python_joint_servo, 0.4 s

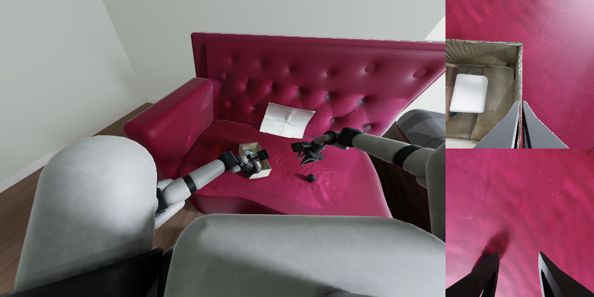R joints -35 59 -41 -81 -10 -3 -67, 505 -343 100, 0 21 -98, 100 6 1, 38. L joints -15 22 -50 -104 0 39 -32, 455 -113 76, 17 -69 -71, -97 -23 0, 3. Torso joints 369. Base. Camera 65 62 643, 69 1 -72, 2 -100 0
right.servo_j([-0.610, 1.030, -0.724, -1.407, -0.172, -0.052, -1.174])
right.gripper.move(0.038)
left.servo_j([-0.262, 0.384, -0.873, -1.817, -0.002, 0.685, -0.567])
left.gripper.move(0.003)
torso.move(0.369)
base.move(0.000, 0.000, 0.000)

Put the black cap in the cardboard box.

right.servo_j([-0.583, 1.136, -0.737, -1.430, -0.150, -0.124, -1.136])
right.gripper.move(0.047)
left.servo_j([-0.261, 0.389, -0.874, -1.819, -0.001, 0.691, -0.566])
left.gripper.move(0.000)
